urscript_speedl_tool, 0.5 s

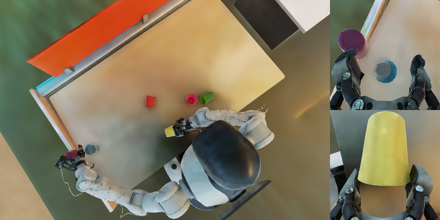R 79 1319 28, -63 72 -28, -36 6 93, 85. L -553 1256 -113, -54 64 54, 52 -26 82, 91. Camera 1454, 0 99 12, 100 0 0

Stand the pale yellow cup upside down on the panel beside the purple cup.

speedl(in_tool([0.097, 0.043, 0.035, -0.03, 0.28, -0.29]), a=5) # right
rq_move(162) # right
speedl(in_tool([-0.053, 0.113, -0.067, -0.49, 0.04, -0.09]), a=5) # left
rq_move(60) # left
